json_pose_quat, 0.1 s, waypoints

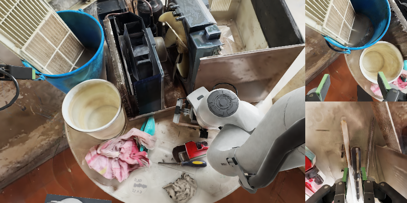R 385 -150 50, 20 -2 -98, 97 -11 20, 28. L 352 368 400, 48 1 -88, 2 -100 0, 91. Camera 100 -28 844, 41 9 -91, 10 -99 -6
{"right": {"position": [0.385, -0.150, 0.050], "rotation": [0.074, 0.740, 0.664, 0.069], "gripper": 0.028}, "left": {"position": [0.352, 0.368, 0.400], "rotation": [0.001, -0.968, -0.009, -0.250], "gripper": 0.091}}

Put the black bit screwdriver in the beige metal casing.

{"right": {"position": [0.391, -0.147, 0.025], "rotation": [0.068, 0.744, 0.662, 0.058], "gripper": 0.027}}
